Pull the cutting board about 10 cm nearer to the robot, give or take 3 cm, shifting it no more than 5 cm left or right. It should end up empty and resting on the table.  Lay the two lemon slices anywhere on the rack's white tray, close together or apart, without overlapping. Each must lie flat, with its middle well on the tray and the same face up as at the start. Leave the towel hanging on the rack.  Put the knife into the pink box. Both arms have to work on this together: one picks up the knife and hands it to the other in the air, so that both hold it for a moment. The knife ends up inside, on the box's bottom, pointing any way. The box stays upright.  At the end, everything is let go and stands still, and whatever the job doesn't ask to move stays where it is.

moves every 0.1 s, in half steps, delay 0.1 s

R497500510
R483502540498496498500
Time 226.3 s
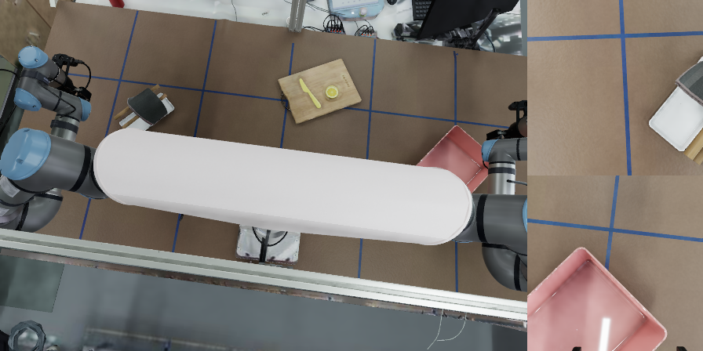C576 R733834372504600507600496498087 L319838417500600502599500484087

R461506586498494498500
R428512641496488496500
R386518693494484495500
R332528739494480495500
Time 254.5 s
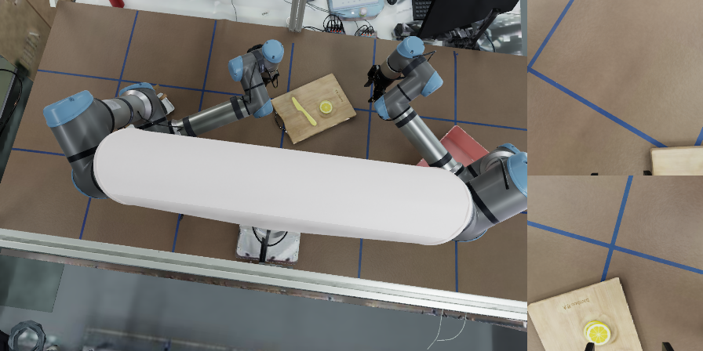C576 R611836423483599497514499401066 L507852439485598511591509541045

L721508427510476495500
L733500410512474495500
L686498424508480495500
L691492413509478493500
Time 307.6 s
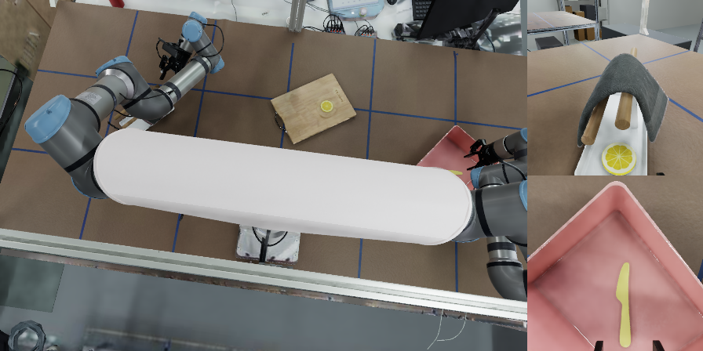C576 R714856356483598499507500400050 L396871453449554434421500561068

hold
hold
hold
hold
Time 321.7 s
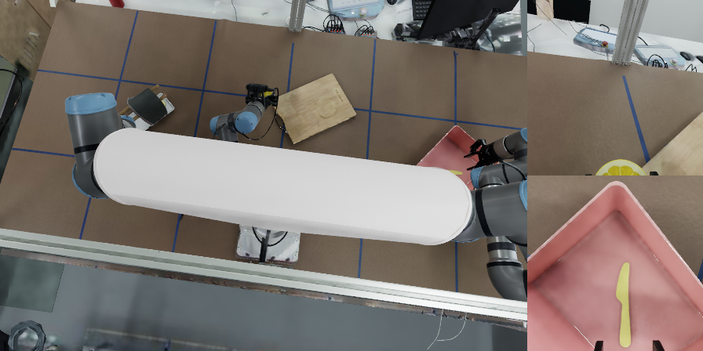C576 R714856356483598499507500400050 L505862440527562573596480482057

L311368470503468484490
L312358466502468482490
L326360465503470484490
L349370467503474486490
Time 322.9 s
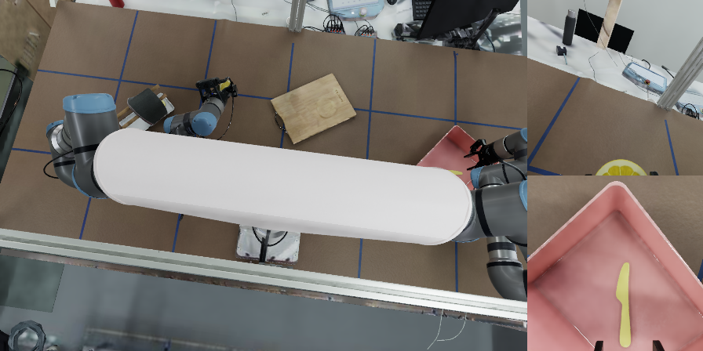C576 R714856356483598499507500400050 L467833432517558580595468503057

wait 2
L487516493498498500490
L451562472494492505490
L397626441491486511490
L327692401488478519490
L344670411489482517490
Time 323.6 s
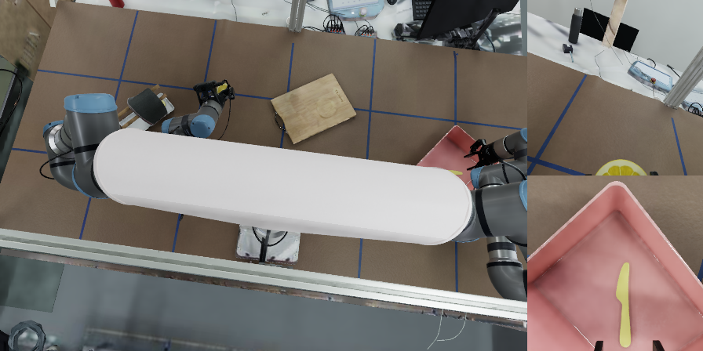C576 R714856356483598499507500400050 L459842428513560579595470508057

L285696382492478523490
L334644410496484518490
L271658385498484524490
L320616411500488520490
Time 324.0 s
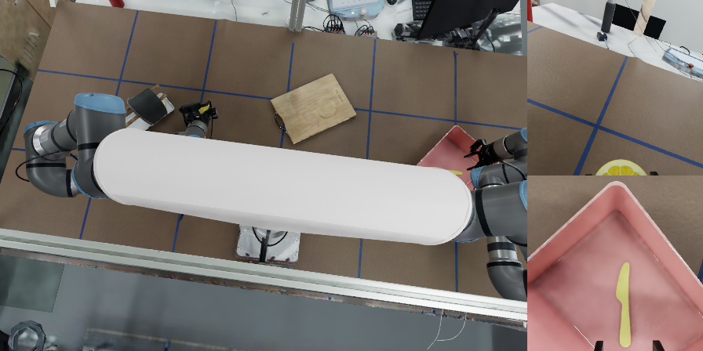C576 R714856356483598499507500400050 L437863416501563577596479517057

L256620393502490526490
L308586418502494520490
L251580407506496524490
L307554432506498518490
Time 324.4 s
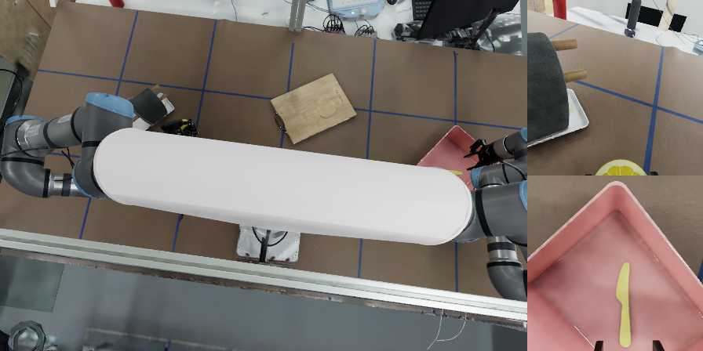C576 R714856356483598499507500400050 L411876405491562578597488521057

L263540430510502521490
L244518442514508521490
L292508458512508517490
L293488470511512515490
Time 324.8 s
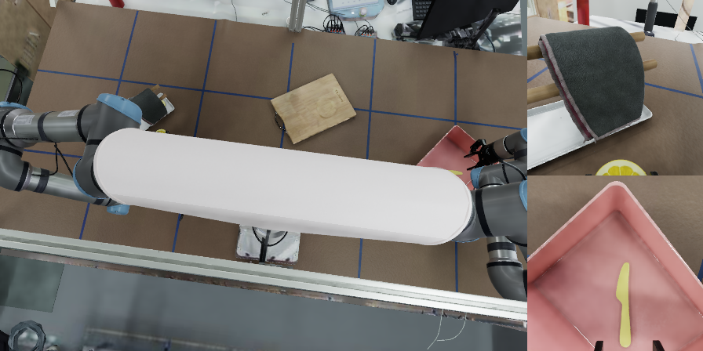C576 R714856356483598499507500400050 L383881396487558580598495520057

L322476485511514513490
L357474492509514509490
L400478499507510507490
L440486501504506504490
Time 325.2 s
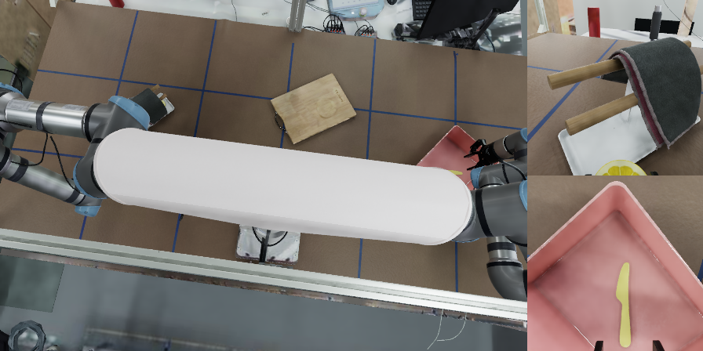C576 R714856356483598499507500400050 L363879394488554583599499515057

L468492501
L484498499
L490500501
L494500501
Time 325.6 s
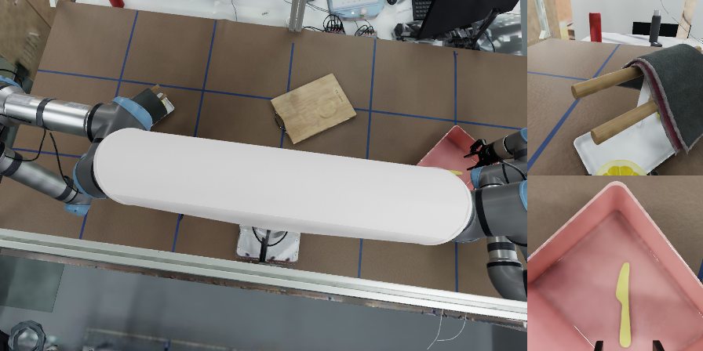C576 R714856356483598499507500400050 L360878394489553584599499514057

L496500500
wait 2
L495506510502502502490
L494512521506502501490
L493516531508502503490
L493520539512500501490
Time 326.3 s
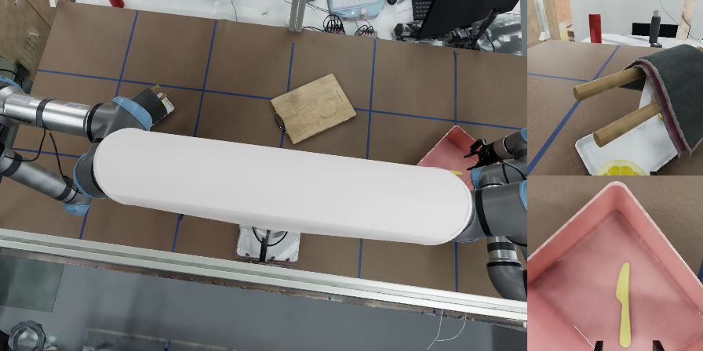C576 R714856356483598499507500400050 L359878396489552585599500513057

L493522541512500501490
L494522543512500501490
L495520539510500501490
L495520539510500501490
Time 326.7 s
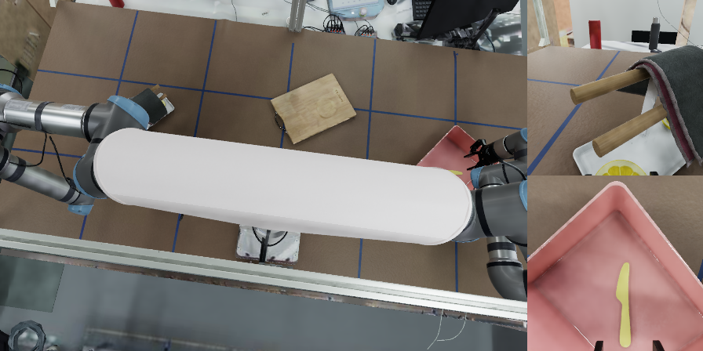C576 R714856356483598499507500400050 L358880401489547587599500513057

L495520539512500501490
L493520541512500501490
L494520543514500503490
L494522545514500503490
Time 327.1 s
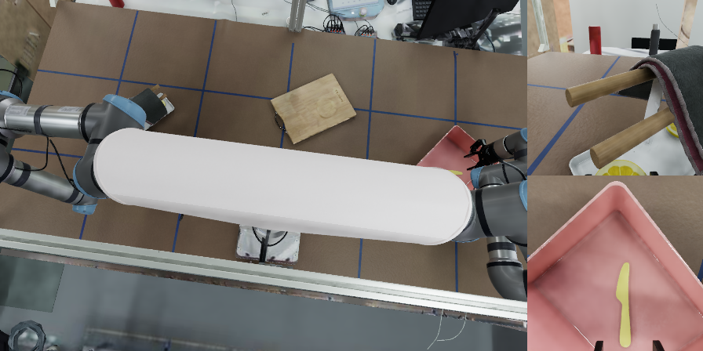C576 R714856356483598499507500400050 L357883406489543589599500513057

L495516535510500501490
L497518532508500501490
L497520530506500501490
L496520526
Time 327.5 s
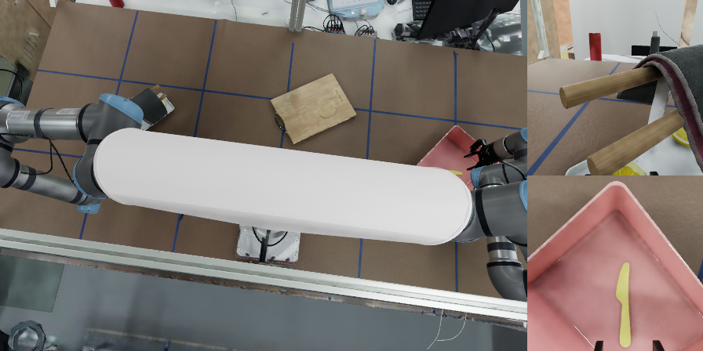C576 R714856356483598499507500400050 L356885410488539591599500513057

L498520524
L499516516
L501510510
L501506506502500500514
